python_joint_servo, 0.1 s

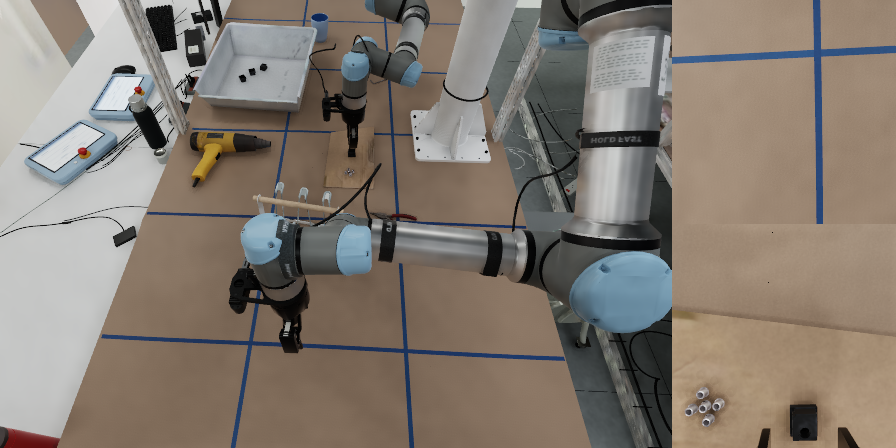R joints 19 -29 73 -92 103 73, 355 116 58, 0 0 -100, 6 -100 0, 51. L joints -87 -88 -96 -82 -132 2, 459 825 209, -10 9 -99, -4 -100 -8, 88. Camera 377 1111 1000, 2 -57 -82, -100 -3 0
right.servo_j([0.334, -0.507, 1.275, -1.600, 1.792, 1.273])
right.gripper.move(0.051)
left.servo_j([-1.510, -1.544, -1.672, -1.431, -2.298, 0.034])
left.gripper.move(0.088)

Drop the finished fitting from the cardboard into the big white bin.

right.servo_j([0.324, -0.512, 1.211, -1.536, 1.784, 1.283])
